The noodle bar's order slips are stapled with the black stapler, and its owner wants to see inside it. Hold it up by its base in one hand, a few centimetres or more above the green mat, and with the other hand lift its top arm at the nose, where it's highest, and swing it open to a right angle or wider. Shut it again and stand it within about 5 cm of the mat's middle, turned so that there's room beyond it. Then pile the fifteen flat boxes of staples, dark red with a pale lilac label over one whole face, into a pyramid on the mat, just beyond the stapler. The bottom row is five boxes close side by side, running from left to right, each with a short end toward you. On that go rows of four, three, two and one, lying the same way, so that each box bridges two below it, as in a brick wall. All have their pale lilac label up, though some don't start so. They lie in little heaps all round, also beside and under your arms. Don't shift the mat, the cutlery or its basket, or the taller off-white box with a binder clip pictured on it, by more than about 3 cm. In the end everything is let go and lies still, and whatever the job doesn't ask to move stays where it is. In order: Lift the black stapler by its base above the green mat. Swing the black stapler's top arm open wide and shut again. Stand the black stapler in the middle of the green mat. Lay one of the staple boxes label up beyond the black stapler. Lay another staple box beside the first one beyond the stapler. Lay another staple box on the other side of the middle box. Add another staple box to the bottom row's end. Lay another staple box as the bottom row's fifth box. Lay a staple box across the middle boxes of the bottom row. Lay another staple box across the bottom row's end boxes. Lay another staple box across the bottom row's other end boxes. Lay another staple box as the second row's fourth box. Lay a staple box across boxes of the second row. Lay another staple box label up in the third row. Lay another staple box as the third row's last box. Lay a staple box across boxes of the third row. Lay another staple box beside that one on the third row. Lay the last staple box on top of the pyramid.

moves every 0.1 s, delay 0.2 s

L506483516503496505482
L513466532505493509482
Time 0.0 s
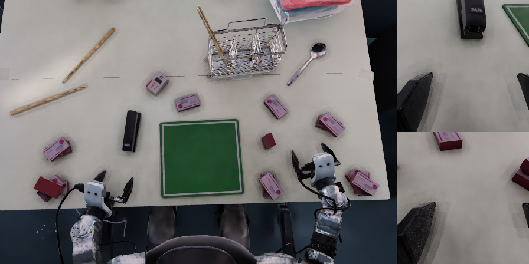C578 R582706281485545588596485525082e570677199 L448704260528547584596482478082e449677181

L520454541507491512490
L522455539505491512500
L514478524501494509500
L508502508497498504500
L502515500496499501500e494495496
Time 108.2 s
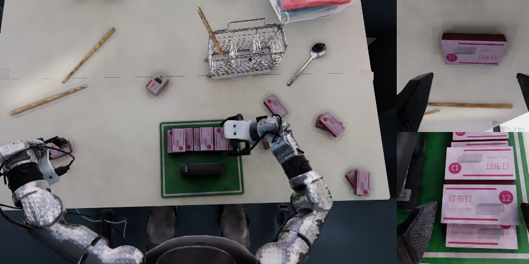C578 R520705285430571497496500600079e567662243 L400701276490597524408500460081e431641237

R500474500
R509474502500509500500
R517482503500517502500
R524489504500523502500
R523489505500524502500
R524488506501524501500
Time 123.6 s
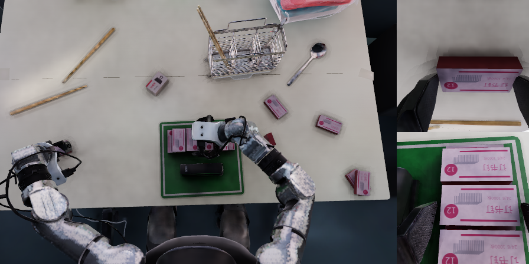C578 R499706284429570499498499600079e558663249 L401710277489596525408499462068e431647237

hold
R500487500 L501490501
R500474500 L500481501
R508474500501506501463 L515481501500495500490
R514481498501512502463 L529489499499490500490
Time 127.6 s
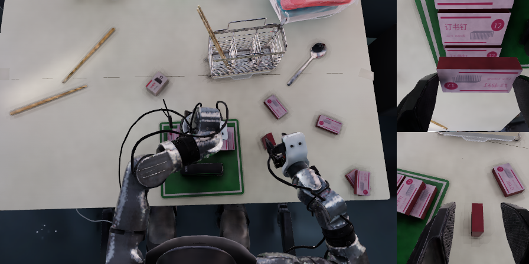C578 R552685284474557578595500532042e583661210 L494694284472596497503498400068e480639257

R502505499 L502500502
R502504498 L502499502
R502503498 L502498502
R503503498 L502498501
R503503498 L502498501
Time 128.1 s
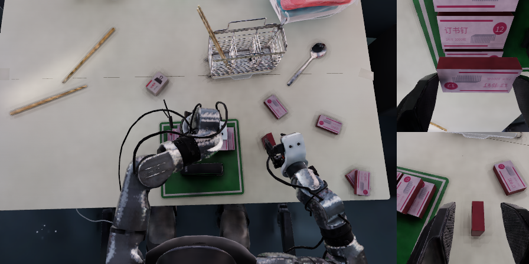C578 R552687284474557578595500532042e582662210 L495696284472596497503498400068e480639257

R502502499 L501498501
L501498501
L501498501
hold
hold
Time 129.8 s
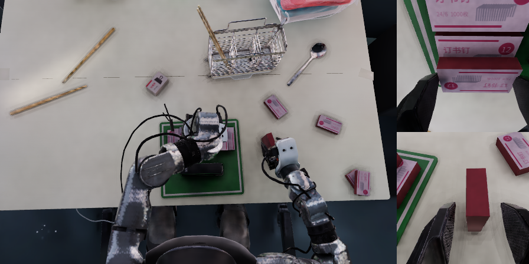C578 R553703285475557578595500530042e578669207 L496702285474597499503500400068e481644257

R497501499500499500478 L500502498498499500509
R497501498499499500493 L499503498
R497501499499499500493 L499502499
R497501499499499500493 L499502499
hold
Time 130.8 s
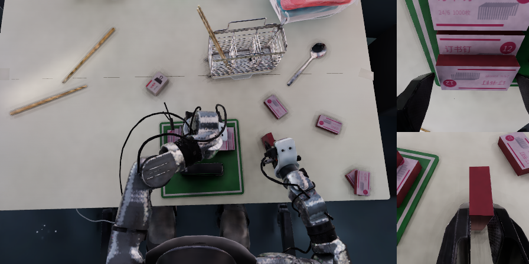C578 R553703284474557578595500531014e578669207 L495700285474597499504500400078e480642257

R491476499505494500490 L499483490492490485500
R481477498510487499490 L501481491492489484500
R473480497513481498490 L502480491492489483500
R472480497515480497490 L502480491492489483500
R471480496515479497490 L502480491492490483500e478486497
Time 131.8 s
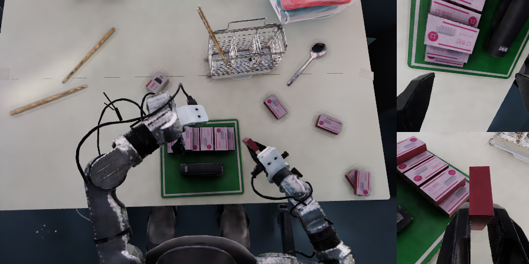C578 R536691279445542572574486565014e580665205 L491683280518596479532474409078e461631256

R471482493514479497490 L501480490492489483500
R471483493514479497490 L502479490492489483500
R472484493513480497490 L502479491492490482500
R472484493513480498490 L502479491492490482500
R471484493513479498490 L501478491492490482500e482497490
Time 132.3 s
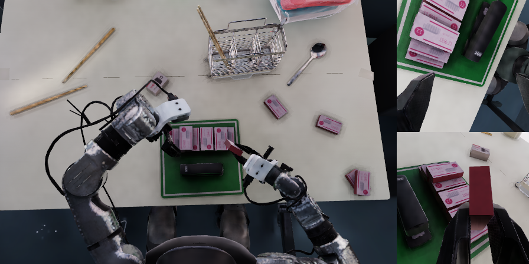C578 R524684276425531558550469581014e580665209 L489676277544586475540456419078e452630253

R471485493513479498490 L502477491492490483500e483496489
R472486492513479498490 L502478491492490483500
R472486491512480498490 L501479491492490483500
R474486492512481498490 L502480492493491484500
R477488493510484498490 L504482493495493486500
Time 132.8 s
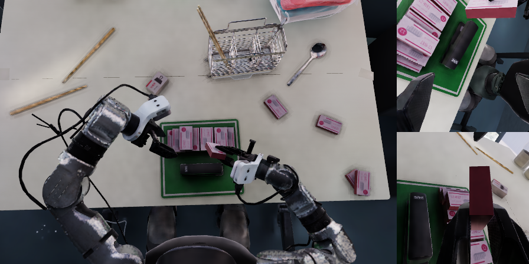C578 R512678273411525537522452585014e579667217 L488668275568570477541438433078e444630248

R482491494508487499490 L505485493496495488500
R489494497505492500490 L504489495497497492500
R491494498505493500490 L508494495499500495500
R491493498505493500490 L510498496
R490492498505493500490 L511500495
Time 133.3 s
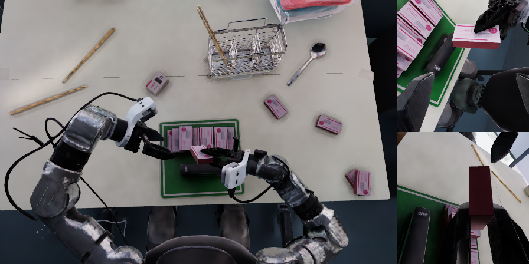C578 R504674270405524521503442581014e576668225 L488663273580557481538428442078e439632245

R491493498505494501490 L510500496e501497500
R491493499505494501490 L510500496e501497500
R492493499505494501490 L509501496
R492493499504494500490 L509501496
R495495499503496501490 L507499496
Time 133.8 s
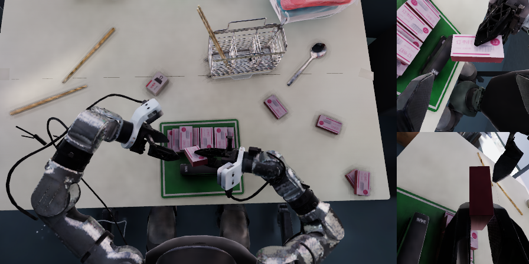C578 R500673269404524513495438578014e574669228 L490665272580557481538428442078e439632245

R497495500 L506497497
R499496501 L504496498
R499496501 L504496498
R499496501 L504496498
R498496501 L504496498
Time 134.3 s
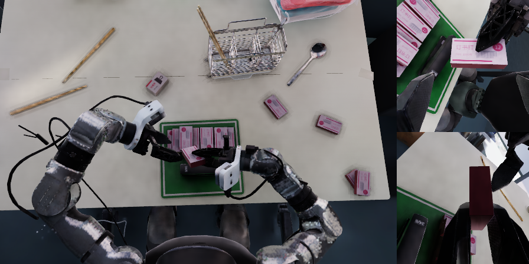C578 R499672268404525510492436576014e573669230 L492666272580557481538428442078e439632245

R499496501 L503497498
R499497501 L502498499
R500498501
R500498501
hold
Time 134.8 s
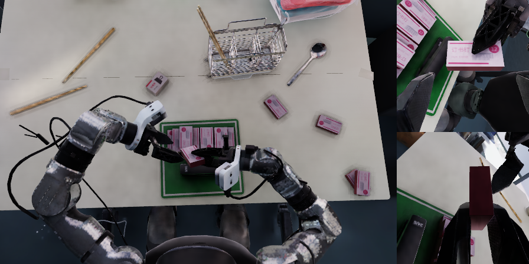C578 R499672268403524510492435576014e573669230 L493665271581556480536427441078e439632245

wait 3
L508504498
L517508497500499500500
L521510495
L521509495
L516507496
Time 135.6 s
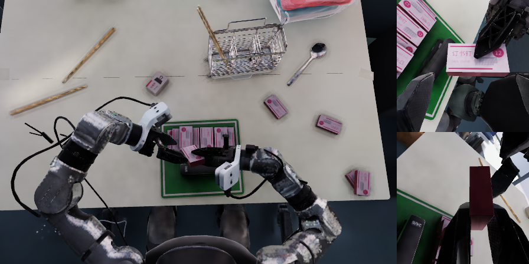C578 R499671268403523510492435575014e573669230 L496667271580556481537428442078e440634246

L513506497
L507503498e500509502
L504501499e500508501
L501498499
L499498501
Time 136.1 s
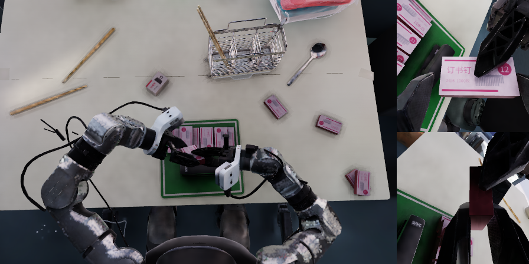C578 R499671268403523510492435575014e573669230 L502670269581555481536427442078e441637247

L499500501500499500477
L498501501500499500477
L500500500500500499486
L500499500500500499488
L500499500500500499488
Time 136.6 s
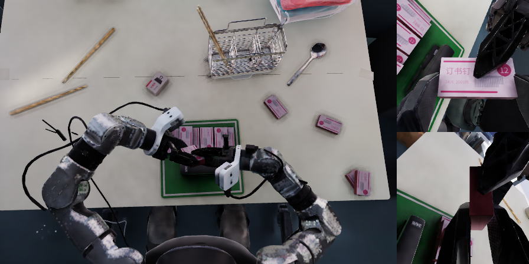C578 R499671268403523510492435575014e573669230 L502670269581556481536427442068e441638248

L500499500500500500488
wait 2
R500500500500501500523
R500500500500501500523
R500501499500500499518
R500501498
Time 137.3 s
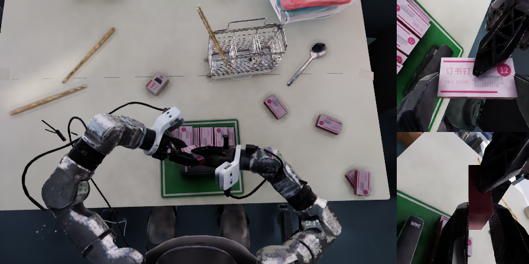C578 R499671269403523511493435575026e573669230 L502670269581555481536427442068e441638248

hold
hold
hold
hold
hold
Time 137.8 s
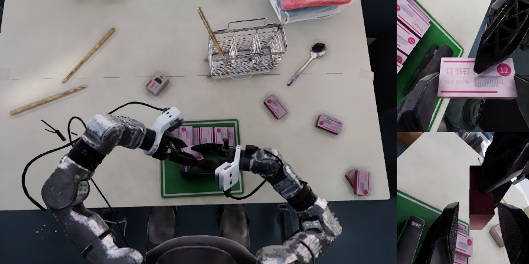C578 R499671268403523511493435575036e574668229 L502670269581555481536427442068e441638248

R515497498
R529493496
R539488494
R526487497
R523493503498507505540 L501503503504501499490
R524501508494515505540 L502506505508503499490
R531505512491520505533 L503509508511504499490
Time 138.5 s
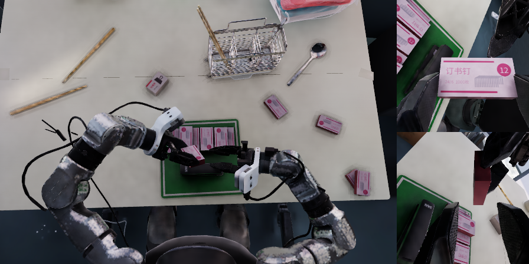C578 R510670267404525512492435576043e579664223 L502670270581555481536427441068e441638248

R531503513492521506514 L503510508512505499490e501514502
R532503514492522506505 L503510509513505499490e501515502
R533504513492522506500 L503509509514505499490
R532503513492522505500 L503507510514504499490
R533503513492522505500 L503509509513505498490
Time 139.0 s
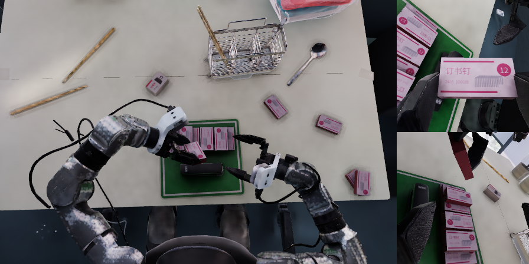C578 R523674271410523536519447582082e582662213 L503674272581557484531436430068e441642248

R533504514491522505500 L503509509513505498490
R534505514491522505500 L503510509513505499490
R534506513491522505500 L503511508513505500490
R535507512491523505500e499499487 L503511508513505500490
R535507512491523505500e498500489 L502511508513505499490
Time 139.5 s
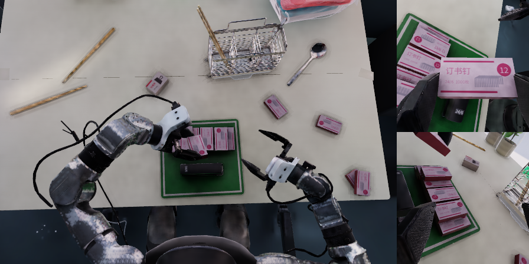C578 R535676276422525557545459579082e583659206 L504676275581557488525448418068e441644248

R535507512491523505500 L502511508513505499490
R535508512490522504500 L503510507513505499490
R535509511490522505500 L503510507513505499490
R536510510490522505500 L503510507513506499490
R538511510490523505500 L503510508513506500490
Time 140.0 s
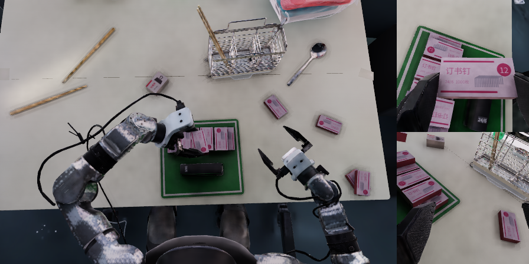C578 R550680282445531577573473563082e583658202 L506681279581558494518465408068e441647248

R538512509489523504500 L503510508513505500490
R537511509489523504500 L502511509513504500490
R537511509489523504500 L501511509513504499490
R538511509490523504500 L502511509513505499490
R538512508489523504500 L502510509513505499490
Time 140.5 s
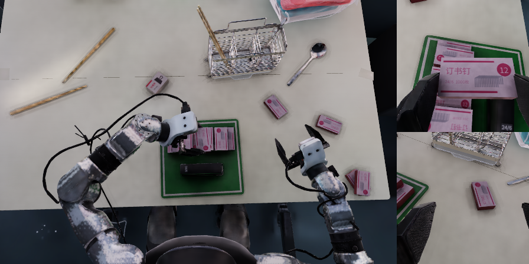C578 R564684287469541586591486539082e583657203 L508684281581558497510481402068e442650248

R538512508489523504500 L502510509513505500490
R526511503492516503500 L501507506509503500490
R524511502492514503500 L499509503506502500490
R523509502493514502500 L498511502504501500490
R523509503493514503500 L498511502503501500490
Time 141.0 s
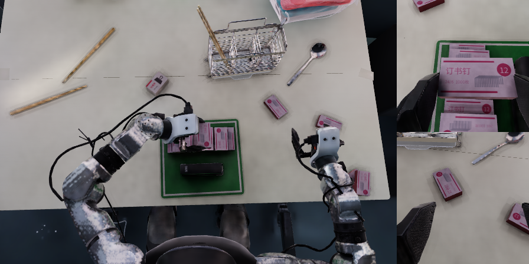C578 R577688292492550586599494513082e584657208 L509688285582557501504497400068e443653249

R517507500495510502500 L498507501
R514506500495508502500 L498507501
R513505501496508501500 L498507500
R513505502496508501500 L497508501
R513505501497507501500 L498507500
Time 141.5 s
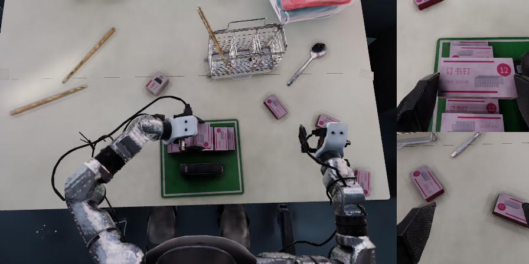C578 R583690294503557582600497498082e584658212 L509691285583556502503499400068e444655248

R512505500497507502500 L498507500
R512504500497507502500 L498507499
R511504501497507501500 L498507499
R508504500497505501500 L498505499
R505503499498503501500 L498504500
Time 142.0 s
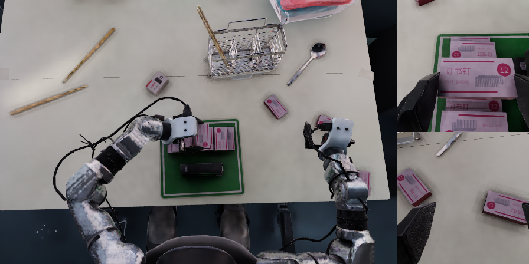C578 R588691295510560579599498489082e583658215 L508693285582557502504499400068e444656248

R503502499 L498503500
R503500499 L498503500
R503500500 L499503499
R503499500 L499503499
R502499500
